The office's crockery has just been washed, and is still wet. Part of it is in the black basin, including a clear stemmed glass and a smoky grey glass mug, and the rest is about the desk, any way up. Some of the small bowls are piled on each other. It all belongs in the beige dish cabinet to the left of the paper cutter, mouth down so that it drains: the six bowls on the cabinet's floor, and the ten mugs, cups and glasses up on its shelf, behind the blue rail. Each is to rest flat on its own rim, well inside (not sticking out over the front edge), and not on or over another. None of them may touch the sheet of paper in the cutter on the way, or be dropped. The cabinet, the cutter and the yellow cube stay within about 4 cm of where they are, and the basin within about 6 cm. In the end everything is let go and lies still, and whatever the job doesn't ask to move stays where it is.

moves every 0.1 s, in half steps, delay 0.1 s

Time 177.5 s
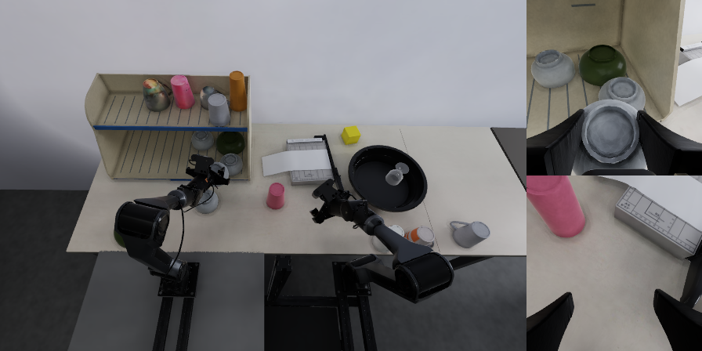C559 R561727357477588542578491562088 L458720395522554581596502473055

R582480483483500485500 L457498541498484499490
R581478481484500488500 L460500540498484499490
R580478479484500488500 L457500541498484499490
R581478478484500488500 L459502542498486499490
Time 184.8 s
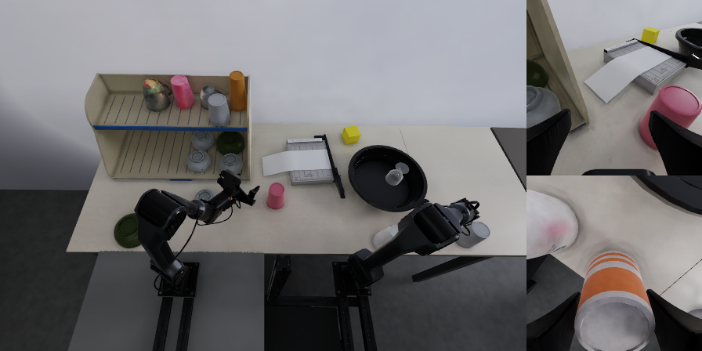C559 R651734330498600498575503566069 L493724379556541572579499439085

R512476504502500494490 L567498450506524495500
R509480504502500494490 L554498458505520496500
R506486502 L534498471505514496500
R502494501 L529496477504512498500
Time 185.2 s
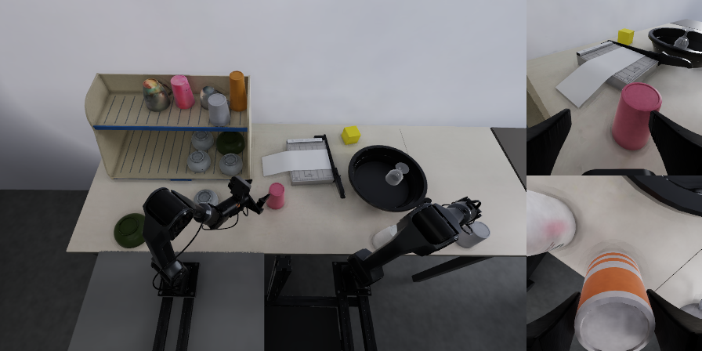C559 R652731330500600499575500566069 L503724373565538566572499430085

L528496479505512496500
L529496477504512498500
L528494479505512496500
L526494482505510496500
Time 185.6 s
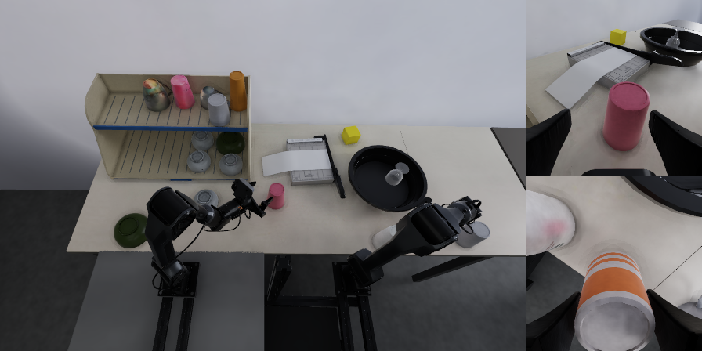C559 R652731330501600499575500566069 L506724370567538563569499427085

L525492483505510496500
L525492483505510496500
L526492485505510496500
L522490487505508496500
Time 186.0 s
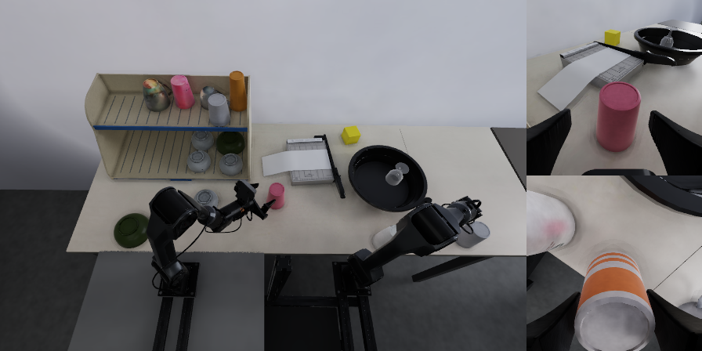C559 R652731330501600499575500566069 L508725369570537562566500425085

L517490490505506496500
L512490494502504497500
L511490496502504497500
L511490496
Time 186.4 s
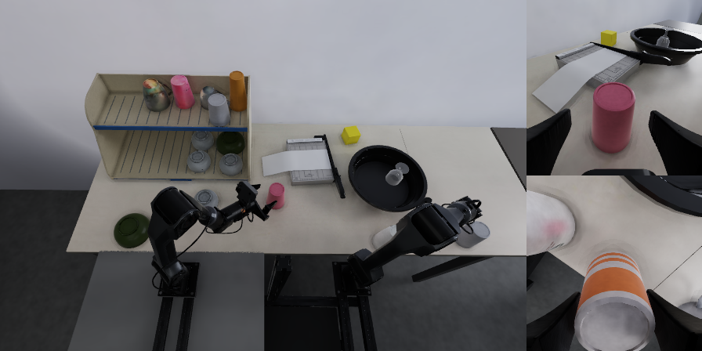C559 R652731330501600499575500566069 L509724368571536561565500424085

L509492494
L508492496
L507492498
L504494498
L503496500
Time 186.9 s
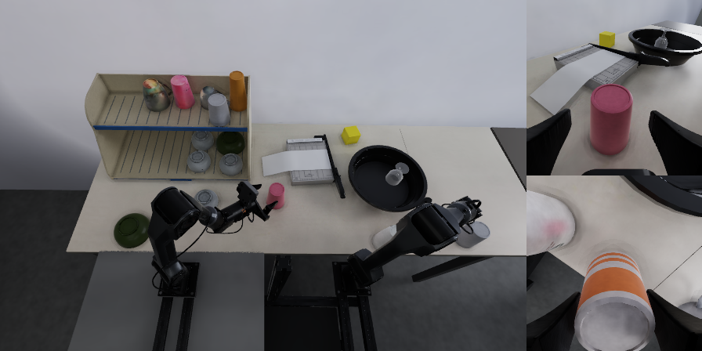C559 R652731330501600499575500566069 L510724367571536560564500423085

hold
hold
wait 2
L512508511
L523518519
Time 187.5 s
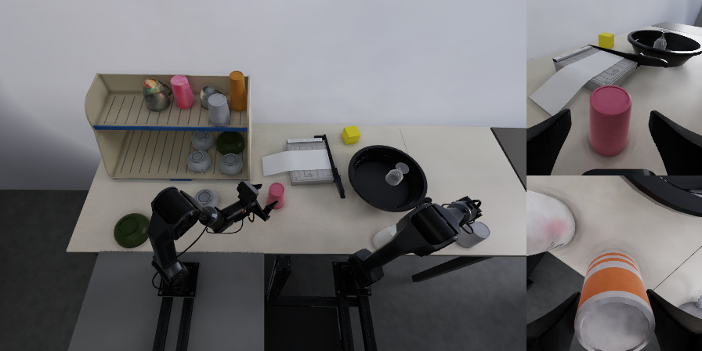C559 R652731330501600499575500566069 L511724367572535560564500423085

L533528527
L534534528
L530534527
L525532526
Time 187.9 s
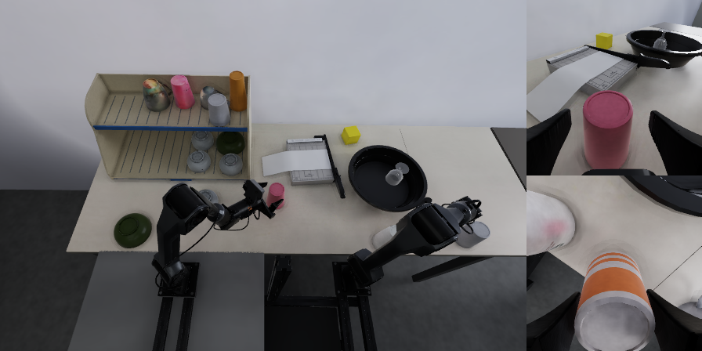C559 R652731330501600499575500566069 L517727371573534559563500422085

L521528523
L517524520
L511520516
L508518513
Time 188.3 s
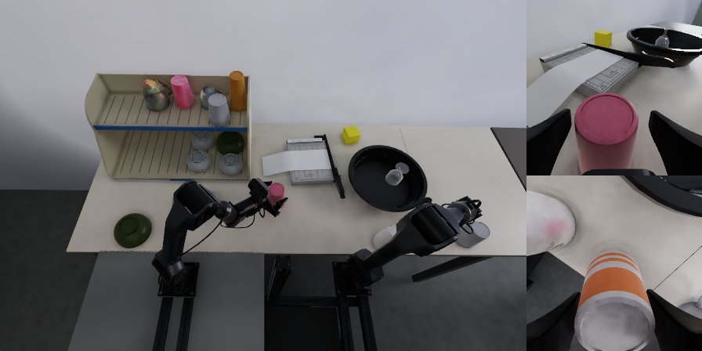C559 R652731330501600499575500566069 L521730374573534559563500422085

L503514510
L498510506
L496508505
L495508504
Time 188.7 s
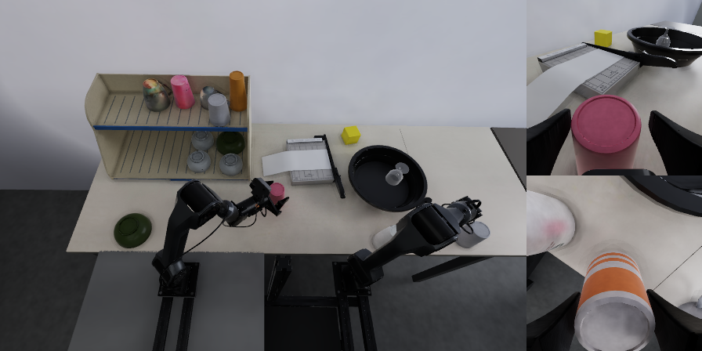C559 R652731330501600499575500566069 L522731375573534559563500422085

L495510504499498502460
L495510504499498502460
L495508504499498502460
L495506504499498502460
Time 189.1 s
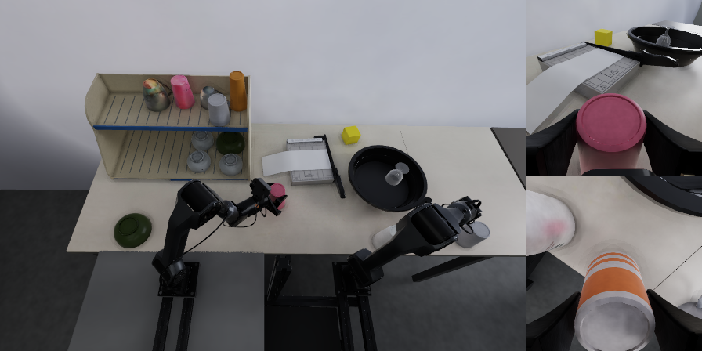C559 R652731330501600499575500566069 L522732375573534559563500422062

L496504502499498502460
L496504502499498502460
L497486500
L498468499
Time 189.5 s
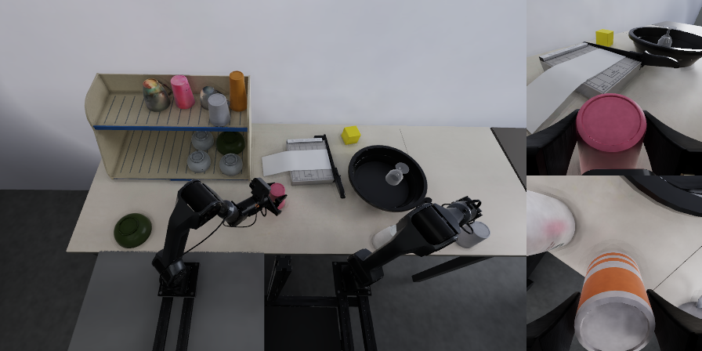C559 R652731330501600499575500566069 L522732376573534560564499423062

L498446499502500501490
L500426497
L501442498
L501464498
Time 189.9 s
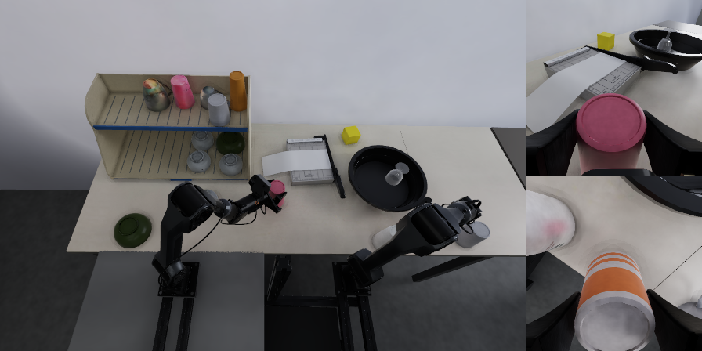C559 R652731330501600499575500566069 L521725376572535560564500423062

L504482498
L504486498
L504484498
L504482498
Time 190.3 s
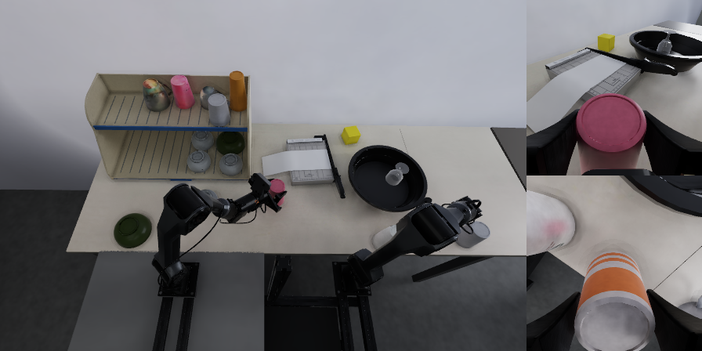C559 R652731330501600499575500566069 L521724376571536560564501423062

L504486498
L504490498
L504496498
hold
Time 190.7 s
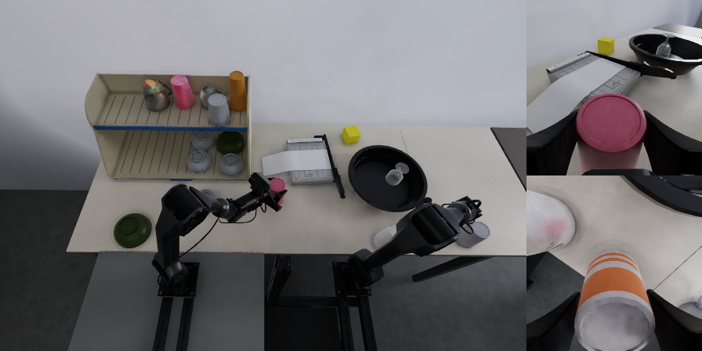C559 R652731330501600499575500566069 L521722376572535560564501423062

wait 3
R492486511 L482492511499494502490
R482474521501500498490 L465482521498488503490
R469460532502502497490 L443472533498482506490
R461452539 L429470542497478508490
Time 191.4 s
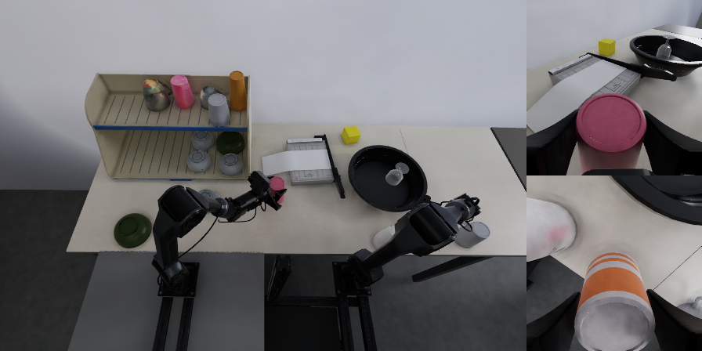C559 R651729332502600500575499566069 L520720377571535562565501424062

R457452541502502497490 L420472545496476509490
R455454541 L417474541494476511490
R451458539502502497490 L415474537494476511490
R449460539 L417472535494476511490
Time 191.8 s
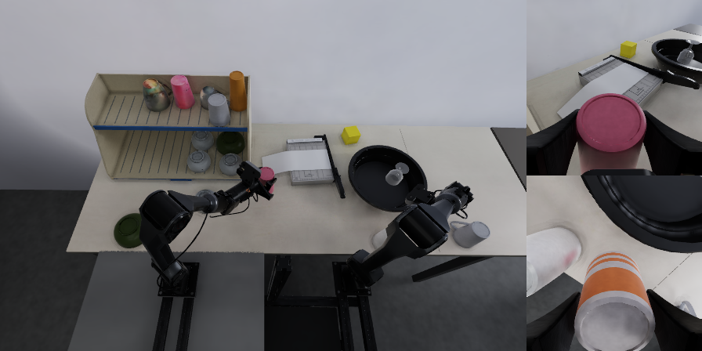C559 R644721339504600501575496566069 L508713384561538569574502433062

R447466538504502498490 L415470534496476509490
R443470537 L416470533496476509490
R439476535 L414468529495476506490
R436482532 L414468526495476506490
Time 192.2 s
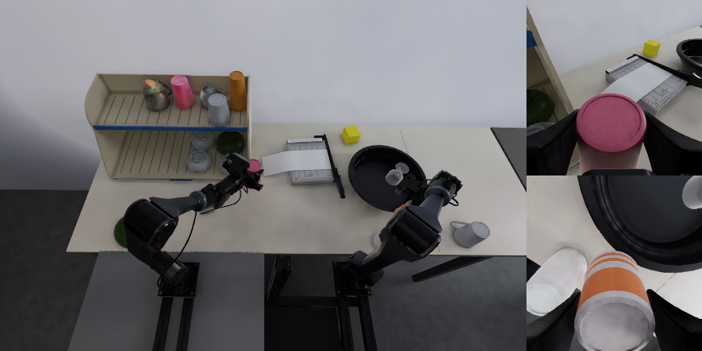C559 R635716346506600503575494566069 L496707389551542575582504443062

R434488528499500502490 L413466523494478505490
R433494527498500503490 L416466520492478507490
R431502523 L415466517492478507490
R430506520496500505490 L417468515494480508490
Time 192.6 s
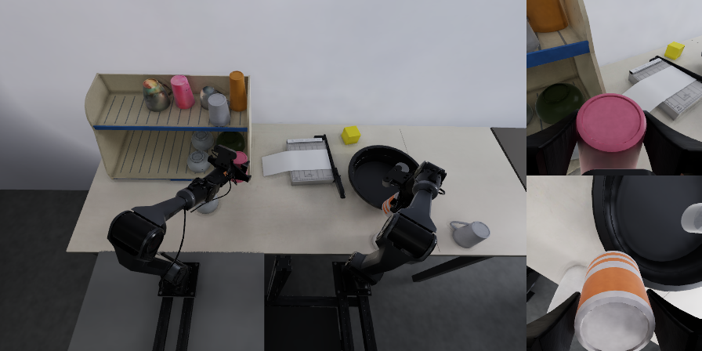C559 R624713352505600503574494567069 L482701392540546579588505453062

R428510517494500505490 L415468517494478505490
R428512517494498505490 L415466517494478505490
R428514514495498504490 L415466517494480505490
R429514512493498502490 L417466518494480505490
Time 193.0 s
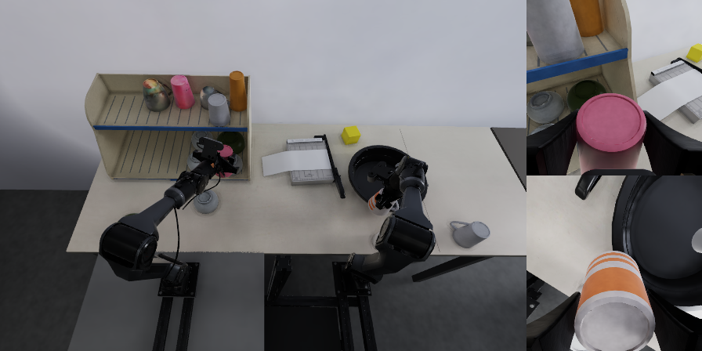C559 R612714356503600502573496568069 L469695395529549582593507463062

R427514511493500502490 L419466522494480505490
R430514510493500502490 L419466525494482505490
R430514508493500502490 L420468528492482504490
R428516507493500502490 L421472529492482504490
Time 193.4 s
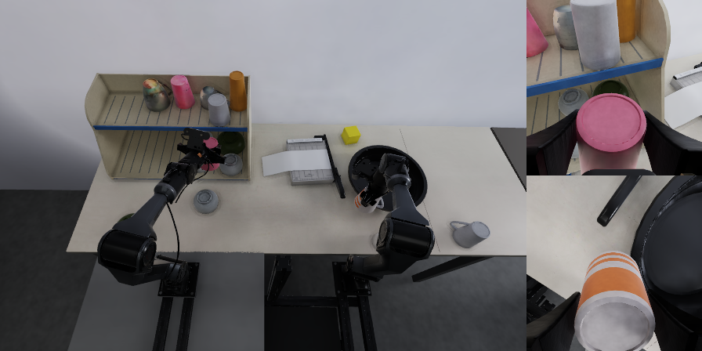C559 R600716359503600500572498569069 L456688399518552583596509473062

R428516507493500502490 L423472530492484504490
R428516507493500502490 L422478532492484504490
R428516507493500502490 L420480531492484504490
R425514507493500502490 L421480529492484504490
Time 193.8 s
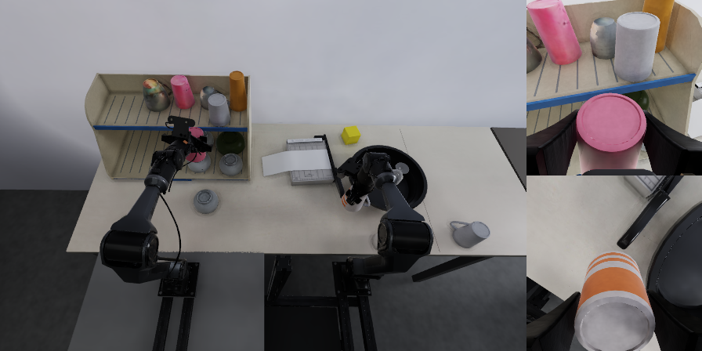C559 R588717361502600499571499570069 L444681404509554584598510482062

R425512507 L419478525493486502490
R426510510 L418478524493486502490
R424508509496500502490 L417480521493486502490
R424508509 L420480521493486502490
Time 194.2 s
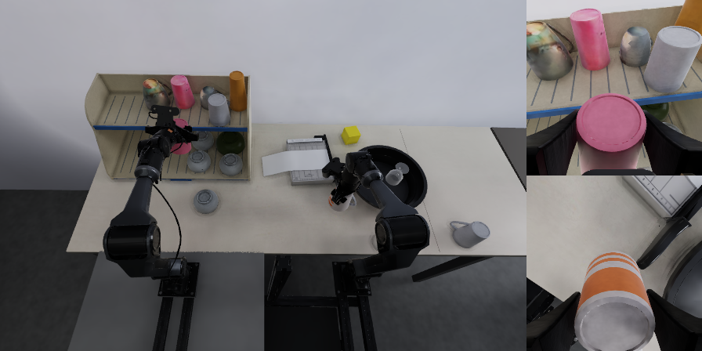C559 R576718362502600498570500571069 L431676408501556583599511491062

R425510507495500504490 L419480522493488502490
R425512504 L419480525494488501490
R425512504 L420480531497488500490
R423512503496500502490 L423482533497488500490
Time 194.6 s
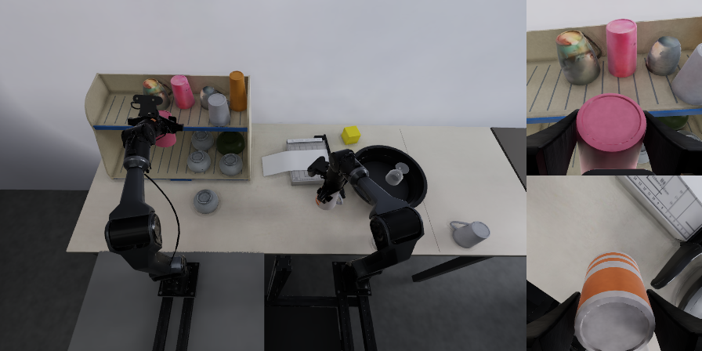C559 R564719364502600497569501572069 L418670412494557582599513498062

R422514505 L426482540500488500490
R422516505 L425484544501490498490
R422518505 L428488551503490500490
R424520506498502503490 L430490555504490498490
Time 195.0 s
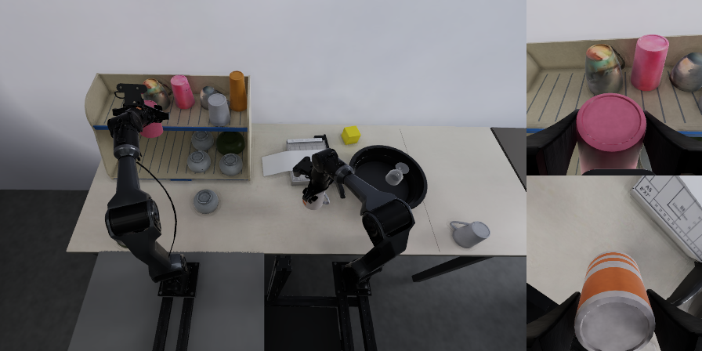C559 R552721364502600497568501573069 L406665418488555582599513505062

R424522506 L434494558505490496490
R424522506 L433496560505490496490
R422524507500502503490 L435502561508492496490
R424526509 L434504563509490494490
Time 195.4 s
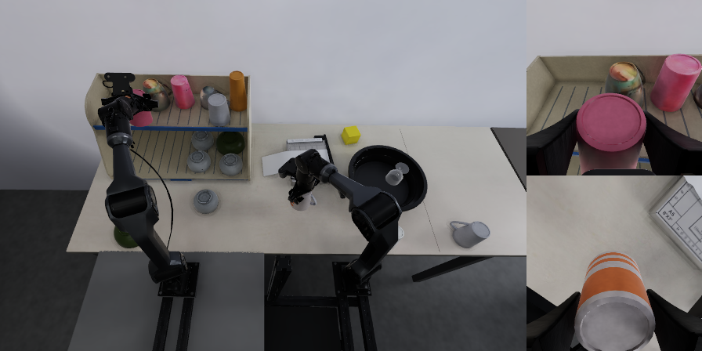C559 R542723364502600496568502573069 L396662427484552584599514510062

R425530507 L435508564510490493490
R425532507503502502490 L434508566512490494490
R429532505 L436512567515492493490
R434532506 L436514567515492493490
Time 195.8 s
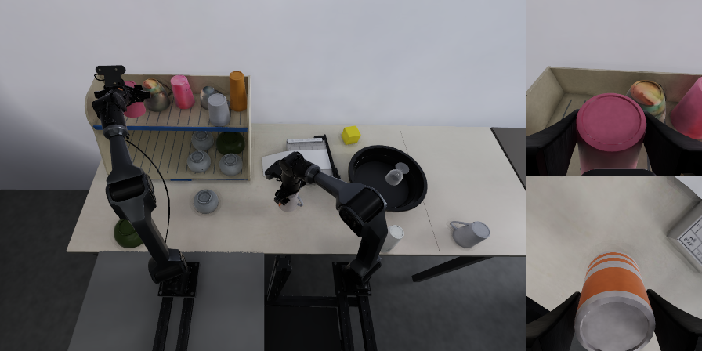C559 R530727365502600497568501573069 L387662437481548586598512515062

R442530504 L439518562515492493490
R448528506 L443518557515492493490
R455528504503502502490 L452520549515492493490
R459526505 L457520545515494493490
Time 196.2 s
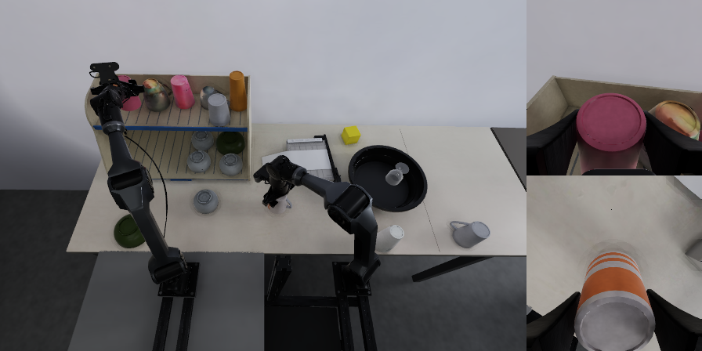C559 R519732365501600497569501573069 L377666449479542588598508519062

R465526504 L463520540514494495490
R468524506 L469518535512496494490
R474526505 L476520529512496494490
R481524506 L479520525510496493490
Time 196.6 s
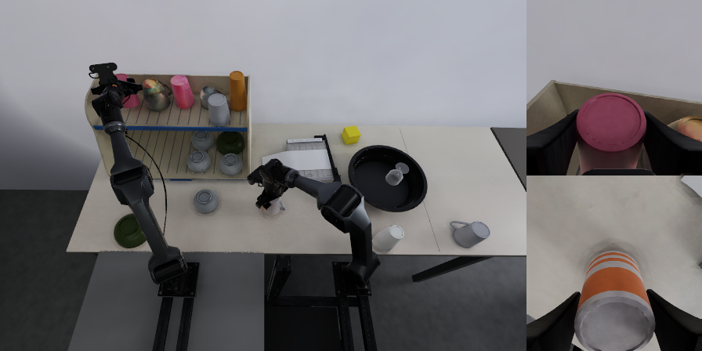C559 R513736365500600498569501572069 L373669455478538590598504522062

R486520505 L484514518508496496490
R491518506 L486514512505498496490
R494516505 L490514510
R496516505 L491516508
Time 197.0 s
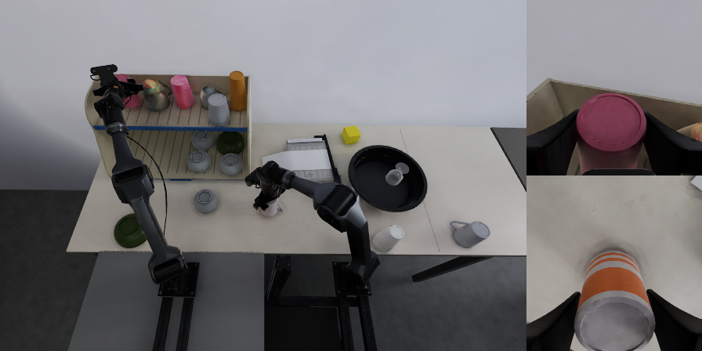C559 R512739365500600498569501572069 L372672458478536591597502523062

R496516505 L491516508
R499518504 L494518505
R502522501 L495522504500498497490
R502518501 L493522502
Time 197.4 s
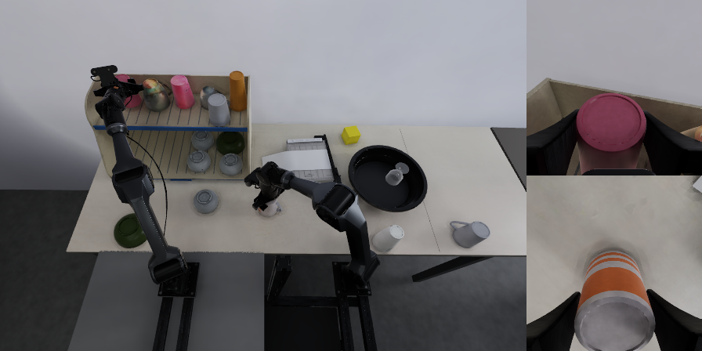C559 R511740365500600499569501572069 L372673459478535591597501523062

R503514500 L494510501
R503512500 L494508501
R503512500 L492508501
R503512500 L492508501
R503512500 L494508501
R503512500 L496506502
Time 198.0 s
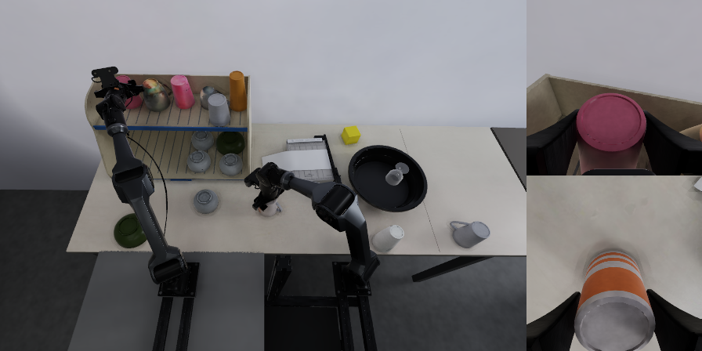C559 R511740365500600499569501572069 L371674459478535591597500523062

R503510500 L499506502
R503510500 L500504500
R503510500
R502510501
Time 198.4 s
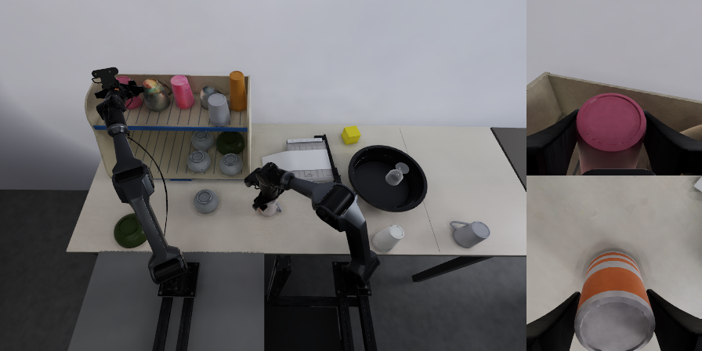C559 R511740365500600499569501572069 L371675459478535591597500523062

R502510501
R503508500
R503508500501500498521 L500500500500500500525
R502508501501500498521 L500500500500500500525
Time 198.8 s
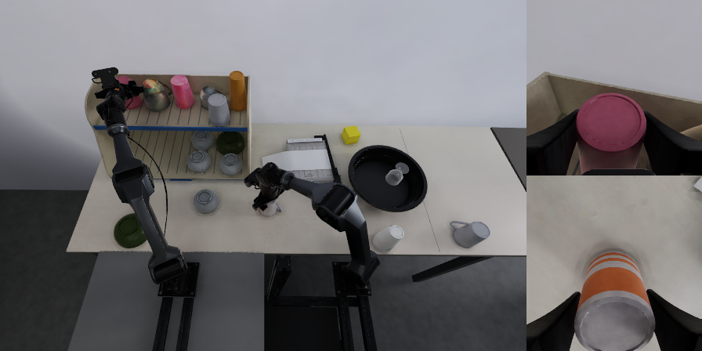C559 R511740365500600500569501572070 L371675459478535591597500524064

R503508500500500500517 L500500500500500500521
hold
R501494498
R500492500
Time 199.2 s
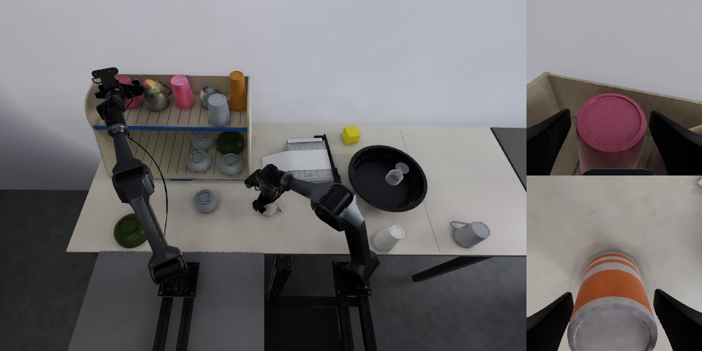C559 R511743365500600500569500573088 L371675459478535591597500524086

R500492500
R500494500
R498494499
R490472507 L504490481
R481450516502502504500 L509478464497498500500
R476430522504502508500 L516470445494496505500
R479420522504502511500 L520462433494496508500
R492424514503502510500 L529470427493496510500
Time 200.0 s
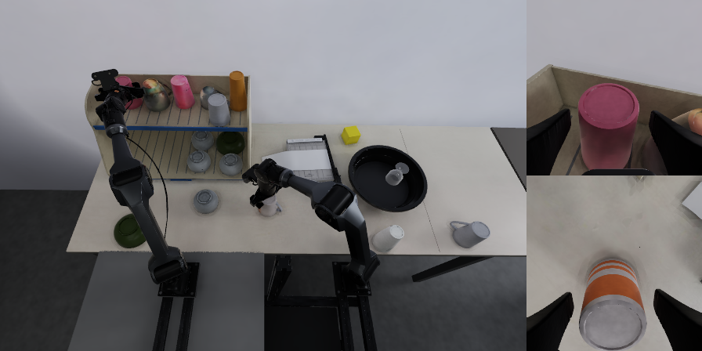C559 R508736368498600502569500572088 L373674453477538590597500525086

R502432507501500508500 L538482429492496511500
R522442497 L552498439492500511500
R536448492498498506500 L564506450493502512500
R548454488 L570512455496504512500
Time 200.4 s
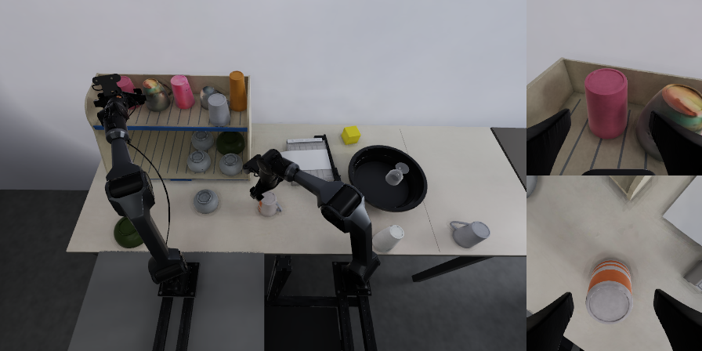C559 R509725370493600504570502571088 L379671441474541587596506526086

R556460484498500503500 L572512456497504510500
R560470482498500503500 L569512457499506512500
R561474481 L568512456499508512500
R563480482496500502500 L566514457502510511500
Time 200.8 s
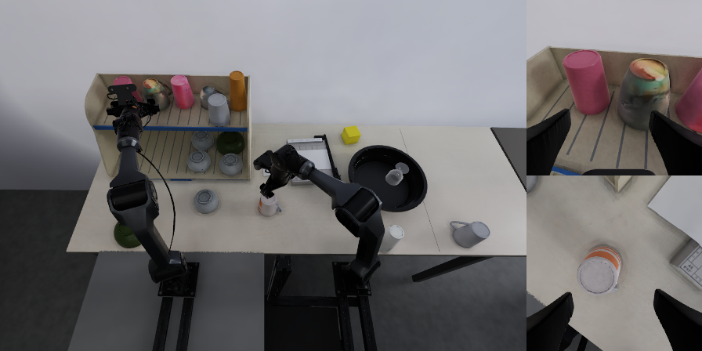C559 R517718369490599504571505571088 L391675433474542587597511524086

R565484483 L569516457502512511500
R567490483497500500500 L570518460502514511500
R569494481496500499500 L573518462501516508500
R567498480496500499500 L573520465501516508500
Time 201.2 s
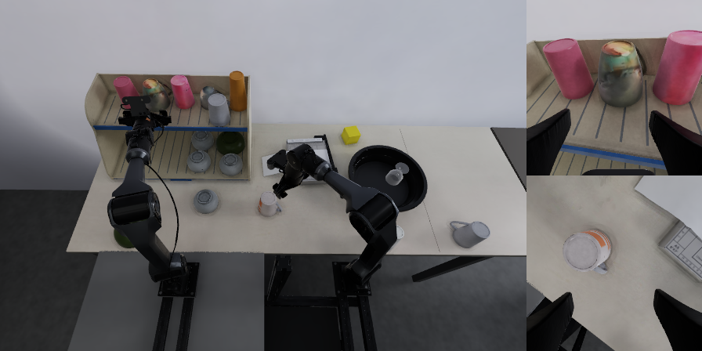C559 R528714367489599503572506570088 L402678425477541588597516517086

R566502482496500499500 L575520466501518508500
R566504482496502499500 L574522467501520508500
R566506482494502498500 L575524469501520508500
R565506479 L576528471502522507500
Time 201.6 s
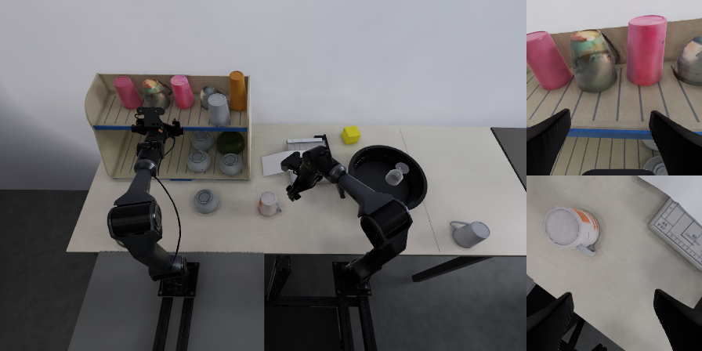C559 R540714364490599501573507568088 L414683419485541590598518509086

R564506478496500499500 L576530471504524505500
R565506476496500499500 L576530471504526505500
R564506478 L576532471502528504500
R564508478496502499500 L576532471502528504500
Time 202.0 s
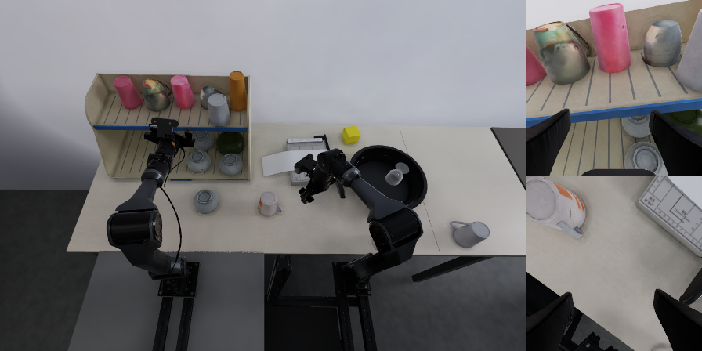C559 R551715361490600500574507566088 L425688414495539592598521497086

R563508475 L577534470500528503500
R563508475498502499500 L575536469500530503500
R563506475 L575536469500532503500
R564506478500502497500 L577538467500534503500
